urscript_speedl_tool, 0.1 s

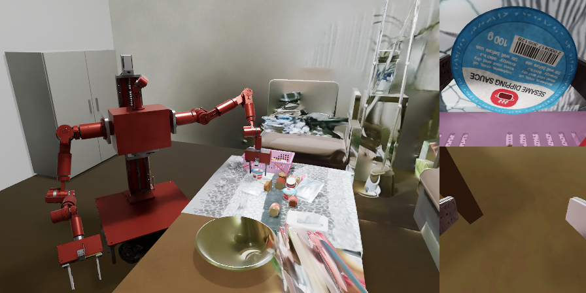R -539 914 909, 36 67 -65, -88 0 -48, 94. L 251 812 1723, 6 99 16, -93 0 36, 94. Base. Head 74 42. Camera 847, 0 34 94, 100 0 0

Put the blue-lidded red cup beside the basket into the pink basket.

speedl(in_tool([0.000, 0.000, 0.000, 0.00, 0.00, 0.00]), a=5) # right
rq_move(0) # right
speedl(in_tool([0.000, 0.000, 0.000, -0.02, -0.02, 0.00]), a=5) # left
rq_move(112) # left
set_base([0.000, 0.000, 0.00])
set_head([0.00, 0.00])
